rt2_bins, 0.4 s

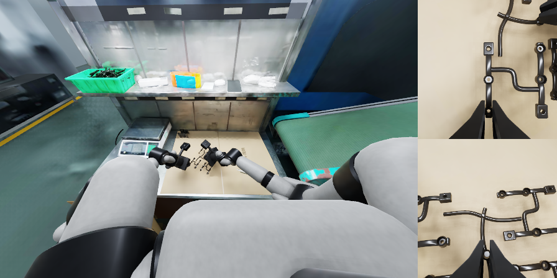R 504 89 54, 42 60 -68, 81 -58 0, 5. L 453 189 55, 35 -39 -85, -47 -86 20, 6. Base. Camera 65 60 661, 71 1 -71, 0 -100 -1

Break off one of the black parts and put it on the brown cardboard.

0 128 128 128 128 128 128 255 129 130 129 129 127 129 255 128 128 128
